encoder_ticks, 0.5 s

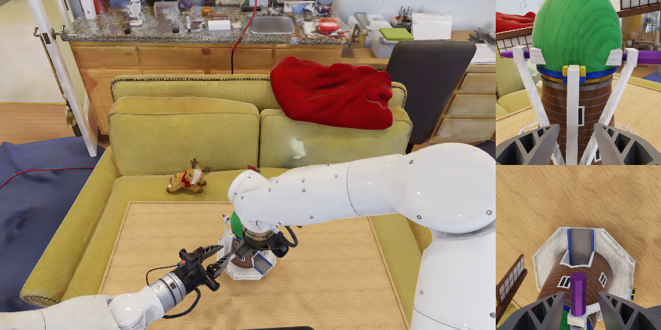R joints 41 -77 -46 -103 -29 -44 32, 456 -46 245, 29 -7 -95, -64 72 -25, 29. L joints 22 -32 30 -101 -64 -36 8, 476 47 174, 66 -74 -15, -75 -67 1, 27. Camera -36 18 979, 73 -5 -68, -5 -100 2
2519,1170,1520,873,1723,1551,2410,29,2303,1685,2394,898,1315,1644,2142,27

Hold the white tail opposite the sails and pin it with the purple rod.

2592,1163,1519,856,1766,1526,2395,45,2298,1757,2412,857,1339,1626,2123,45
